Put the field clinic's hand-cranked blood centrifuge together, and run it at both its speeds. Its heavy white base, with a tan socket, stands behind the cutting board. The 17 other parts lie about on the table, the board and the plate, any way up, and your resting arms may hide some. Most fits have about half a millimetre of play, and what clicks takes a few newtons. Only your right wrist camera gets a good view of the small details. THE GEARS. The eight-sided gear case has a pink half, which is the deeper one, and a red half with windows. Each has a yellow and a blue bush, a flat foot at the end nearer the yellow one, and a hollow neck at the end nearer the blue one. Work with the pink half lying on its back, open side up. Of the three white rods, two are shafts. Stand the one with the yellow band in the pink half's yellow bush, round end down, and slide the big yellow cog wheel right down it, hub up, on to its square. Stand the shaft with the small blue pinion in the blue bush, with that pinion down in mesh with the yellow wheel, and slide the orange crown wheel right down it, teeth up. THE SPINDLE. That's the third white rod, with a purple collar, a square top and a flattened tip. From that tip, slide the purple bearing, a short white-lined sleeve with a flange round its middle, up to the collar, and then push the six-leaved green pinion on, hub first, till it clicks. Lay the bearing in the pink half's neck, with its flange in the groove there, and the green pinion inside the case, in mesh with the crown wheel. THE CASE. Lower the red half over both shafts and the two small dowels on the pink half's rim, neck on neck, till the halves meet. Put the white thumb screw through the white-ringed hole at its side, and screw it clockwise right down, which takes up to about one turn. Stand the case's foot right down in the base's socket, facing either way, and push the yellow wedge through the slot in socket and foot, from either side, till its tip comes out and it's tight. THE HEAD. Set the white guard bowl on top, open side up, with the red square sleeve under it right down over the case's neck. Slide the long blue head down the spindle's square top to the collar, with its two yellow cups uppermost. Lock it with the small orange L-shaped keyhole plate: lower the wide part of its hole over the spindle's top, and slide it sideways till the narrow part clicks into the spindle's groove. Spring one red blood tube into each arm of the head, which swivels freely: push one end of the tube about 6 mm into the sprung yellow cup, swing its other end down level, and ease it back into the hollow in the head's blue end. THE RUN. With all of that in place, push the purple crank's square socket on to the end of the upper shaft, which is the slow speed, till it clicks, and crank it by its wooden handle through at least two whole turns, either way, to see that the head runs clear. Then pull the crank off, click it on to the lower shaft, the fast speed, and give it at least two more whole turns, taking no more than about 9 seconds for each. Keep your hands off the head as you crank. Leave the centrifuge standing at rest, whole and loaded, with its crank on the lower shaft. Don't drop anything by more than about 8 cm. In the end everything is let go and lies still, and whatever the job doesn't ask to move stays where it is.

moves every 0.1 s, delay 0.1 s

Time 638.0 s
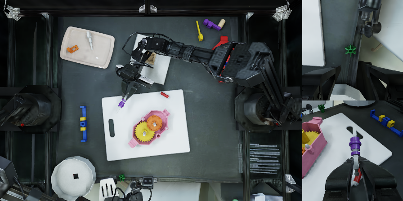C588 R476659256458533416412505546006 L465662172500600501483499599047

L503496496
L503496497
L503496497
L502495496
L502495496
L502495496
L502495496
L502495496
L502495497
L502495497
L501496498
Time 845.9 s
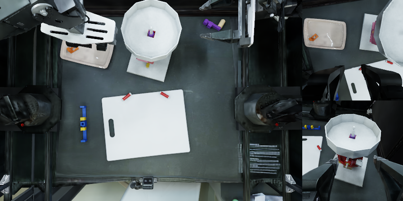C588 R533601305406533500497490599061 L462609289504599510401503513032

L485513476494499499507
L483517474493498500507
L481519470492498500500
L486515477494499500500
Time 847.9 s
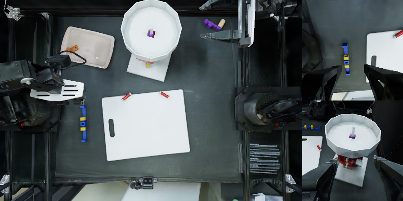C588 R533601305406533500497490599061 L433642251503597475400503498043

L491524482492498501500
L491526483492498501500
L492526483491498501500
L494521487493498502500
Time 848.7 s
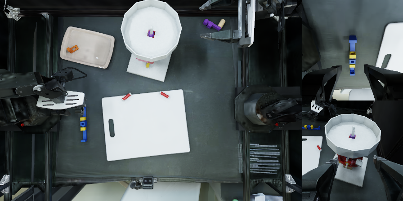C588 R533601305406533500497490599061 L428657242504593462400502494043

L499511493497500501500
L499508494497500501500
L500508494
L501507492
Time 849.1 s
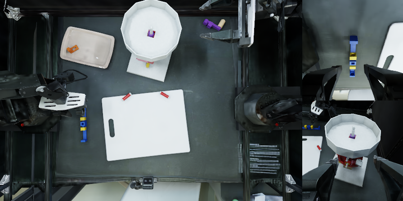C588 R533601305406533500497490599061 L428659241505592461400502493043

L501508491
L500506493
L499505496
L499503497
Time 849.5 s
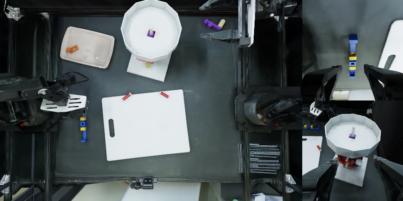C588 R533601305406533500497490599061 L428660239505592461400503494043

L500503497
L500503497
L500503497
L500502497
L500502497
L500502498
L500502498
L500502497
L500502497
L500502498
L500502498
L500504494
L501506490
L503510484
L503514479498500502500
L502511484
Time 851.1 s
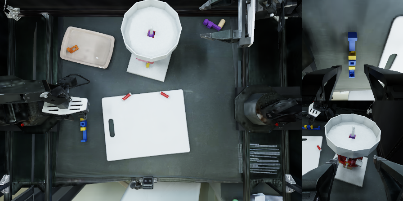C588 R533601305406533500497490599061 L429663235505592461400503494043

L501511486498499502500
L502512488498498503500
L501510489499499503500
L500511491
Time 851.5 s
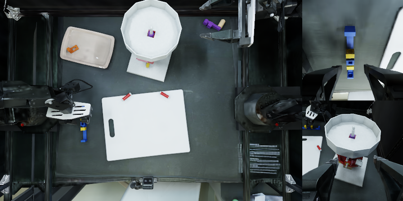C588 R533601305406533500497490599061 L430665232505592460400503494043

L499511493
L499510495
L499509495
L498510495
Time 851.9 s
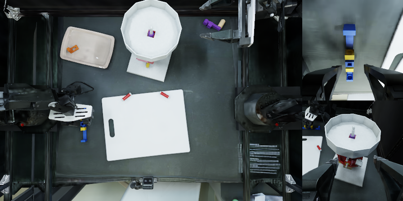C588 R533601305406533500497490599061 L431668230505592461400502493043

L498510495
L498510495
L498510495
L498508496
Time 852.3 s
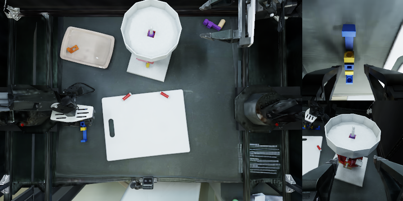C588 R533601305406533500497490599061 L431670230505592461400502493043

L498505497
L497504498
L497503498
L497503498
L498503498
L498503498
L498503498
L498503498
L498503498
L498503498
L498503498
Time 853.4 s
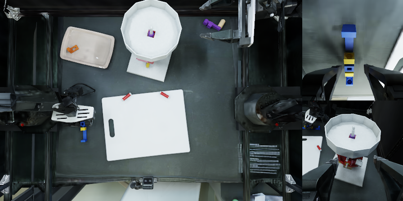C588 R533601305406533500497490599061 L431671229504592460400502493043

L498502498
L499501499
hold
hold
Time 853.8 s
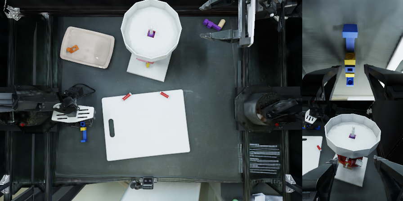C588 R533601305406533500497490599061 L430672229503592460400501493043

L499501499499500500460
L499501499499500500460
L500500500500500500471
L500500500500500500483
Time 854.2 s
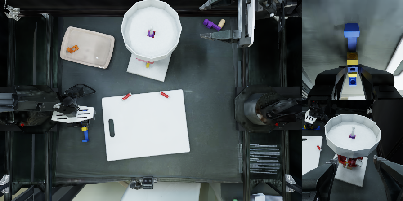C588 R533601305406533500497490599061 L430672228503591459400501494018

L500500500500500500483
L500500501500500500483
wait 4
L500495500
L500489500
L501476501500498500490
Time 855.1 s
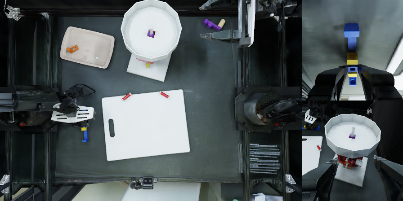C588 R533601305406533500497490599061 L430671228503591459400501495018

L503466501
L510459506500493498490
L514457510500489498490
L521454518500483498490
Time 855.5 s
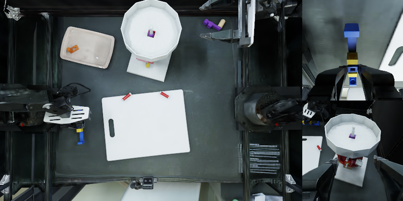C588 R533601305406533500497490599061 L429661229504591459401499490018

L526453525500480498490
L532451531501479498490
L535451535501478498490
L538451537501479498490
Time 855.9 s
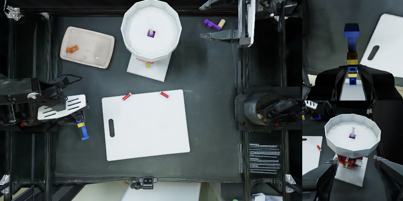C588 R533601305406533500497490599061 L439644238514591461407499464018

L539451539500480498490
L539453539500481499490
L539454541501481499490
L540455541501482499490
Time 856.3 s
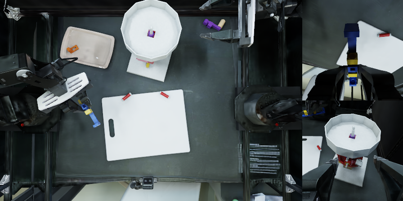C588 R533601305406533500497490599061 L449631249522591465416499446018

L540456541501482498490
L541457542501482498490
L541457543501483498490
L541458544501483498490
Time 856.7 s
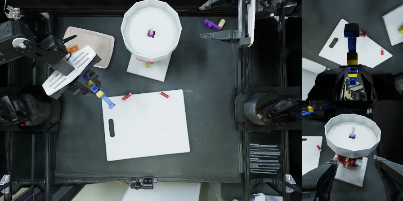C588 R533601305406533500497490599061 L463618263528591470429499430018

L541459545501482498490
L536463540501483498490
L532467535501485498490
L529470531501486498490
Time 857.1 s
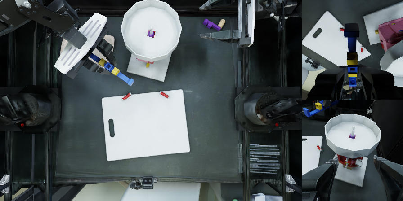C588 R533601305406533500497490599061 L477607278533592477446498416018

L519478522502491497490
L518478522502490497490
L522476526501487497490
L526473530501485498490
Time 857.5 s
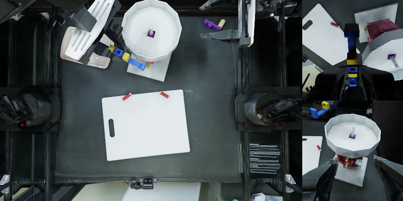C588 R533601305406533500497490599061 L483603284535592480455498411018

L517479522502490498490
L518480522502489497490
L522478526502485497490
L521479525501485497490
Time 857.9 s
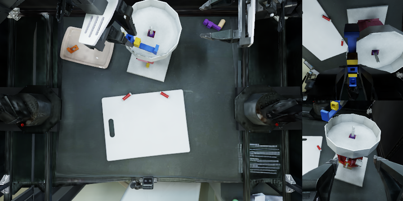C588 R533601305406533500497490599061 L492598294537592487470498405018

L519481525502484497490
L517483523502484497490
L514484519502486497490
L512487515502487497490
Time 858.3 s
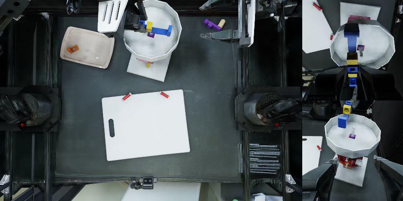C588 R533601305406533500497490599061 L499597301538592494488498401018

L510489513502488497490
L507490508502491497490
L505491504501493497490
L505491502502494496490
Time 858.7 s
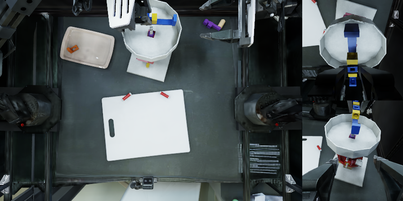C588 R533601305406533500497490599061 L501598305538593498498499400018

L504491500502496496490
L502492498501498497490
L500492497
L500493498501499497490
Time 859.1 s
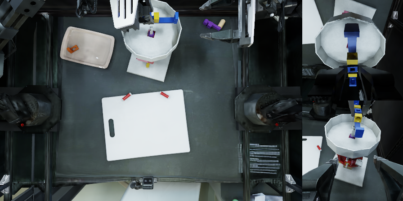C588 R533601305406533500497490599061 L502600306539592500502499400018

L500493497501499497490
L499490497502499497490
L499487496502500497490
L498485496502500496490
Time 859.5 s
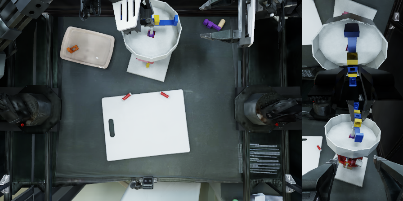C588 R533601305406533500497490599061 L502603307538593500503498400018

L498483496502500496490
L499482495502500496490
L498482496502500496490
L498482496502500496490
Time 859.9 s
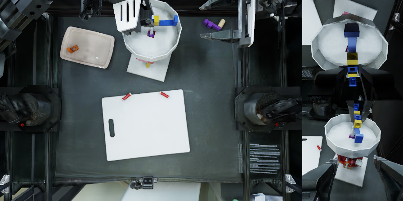C588 R533601305406533500497490599061 L502604307538593500503498400018

L498481496502500496490
L499480496502500496490
L499480496502500496490
L499481496502500496490
L499481497502500496490
L499480496502500496490
L499481496502500496490
L499481497502500496490
L499480496502500496490
L500481495502500496490
L501480495502500496490
L502480494503501495490
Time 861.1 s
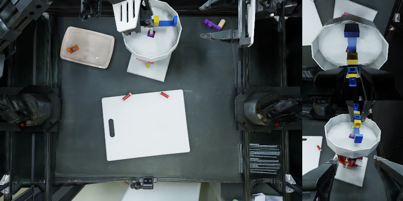C588 R533601305406533500497490599061 L502604307537593499503498400018

L504479493503501494490
L505479493503501494490
L504479492502502494490
L502479492502502495490
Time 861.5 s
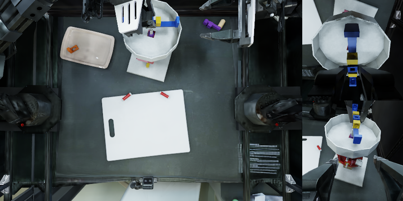C588 R533601305406533500497490599061 L503603306539592500502499400018

L502480494502501495490
L501480494502501495490
L501480495502501495490
L500480496502500496490
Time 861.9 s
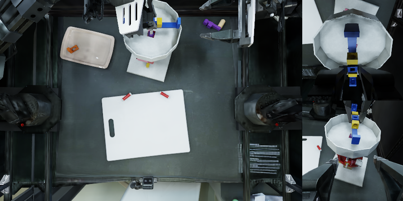C588 R533601305406533500497490599061 L504603305540592499501499400018

L499480496502500496490
L500481496502500496490
L500481496502500496490
L500481496502500496490
L500481496502500496490
L500481496503501496490
L500481496503501496490
L500482497502500496490
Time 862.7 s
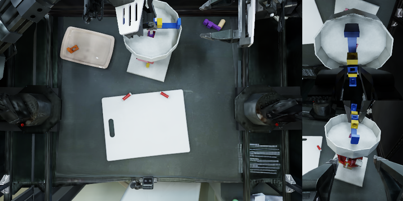C588 R533601305406533500497490599061 L504603305539592499501499400018

L500483498502500496490
L500483498502500496490
L499483499502500496490
L499483499502500496490
L499483499502500496490
L499484499502500496490
L499484498502500496490
L499485499502500497490
L499485498501500497490
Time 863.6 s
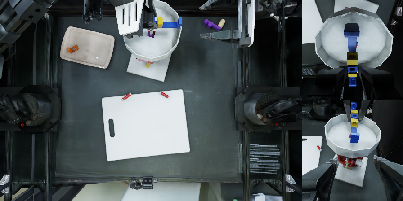C588 R533601305406533500497490599061 L504602304541591500501500400018

L499487498
L499486498502500497490
L499487499502500497490
L499487499501500497490
L499487498501500497490
L499487498502500497490
L499487498502500497490
L499487499501500497490
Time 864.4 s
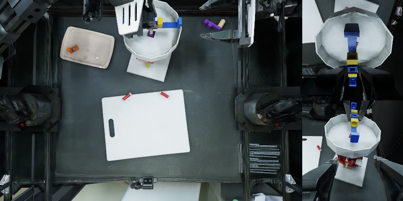C588 R533601305406533500497490599061 L504601304541591500501500400018

L498488498
L499487498
L499488498
L498487499
L499487499502500497490
L499488499
L499488499
L499488498
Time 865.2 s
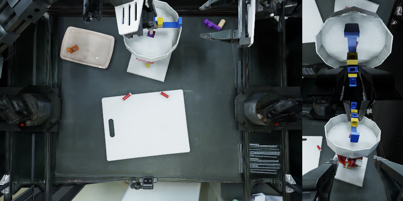C588 R533601305406533500497490599061 L504601304541591500501500400018

L498488498
L498488498
L498488498
L499490498
L498491499
L498492499
L498493499501500498490
L498493499
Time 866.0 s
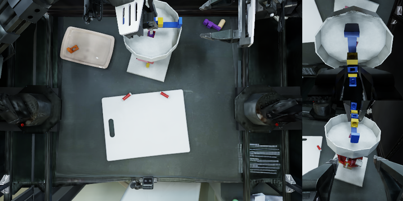C588 R533601305406533500497490599061 L505602304541591500501500400018

L498492500
L498493500
L498493499501500498490
L497493499
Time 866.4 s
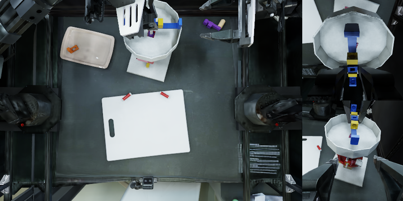C588 R533601305406533500497490599061 L505603305541591500501500400018

L498492500
L498492500501500498490
L498493500
L497493500
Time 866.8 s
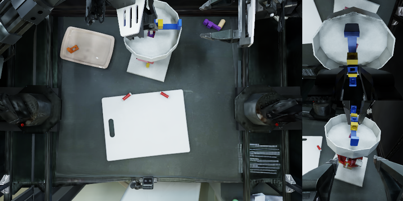C588 R533601305406533500497490599061 L505604305541591500501499400018

L497493501501499499490
L497493501
L498492501
L498492501
L498492500
L498492500
L498492500
L498491500
L498491500
L498491500
L498491500
L498491500
L498491500
L498492500
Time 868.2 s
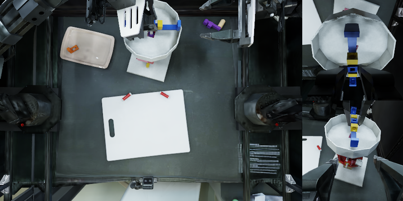C588 R533601305406533500497490599061 L504605305540591500501500400018

L499494500
L499497500
L500497501
L500498500
L500498500
L500498500
L500498500
L500498500
L500498500
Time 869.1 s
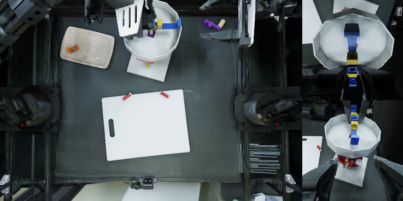C588 R533601305406533500497490599061 L504604305541591501501500400018

L500498500
L500498500
L500498500
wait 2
L500499500
L500499501
L500498501
L500500501
L500502502
L500504502499500500490
L500505502
L500507502499500501490
L499509503
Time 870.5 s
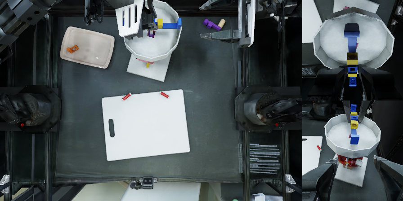C588 R533601305406533500497490599061 L504603304542591501501500400018

L499510503499500503490
L499511503499500503490
L500513503
L501513503499500501490
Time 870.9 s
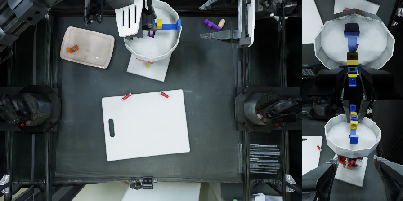C588 R533601305406533500497490599061 L504603304541591500501500400018

L501515503500500500490
L500516503
L499512503
L498509502500500499490
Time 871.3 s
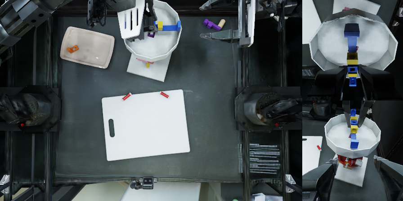C588 R533601305406533500497490599061 L505607305541591500502500400018

L498506502
L498505502
L498505503
L498504503
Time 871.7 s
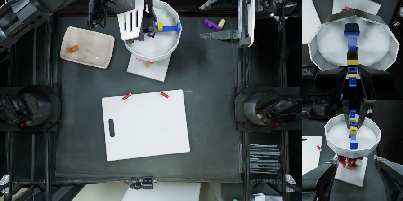C588 R533601305406533500497490599061 L505607304543590501502500400018

L497504503
L497504503
L498505502
L498505503
L498504502
L498504502
L498504502
L498504502
L498504502
L498504503
L499503502
hold
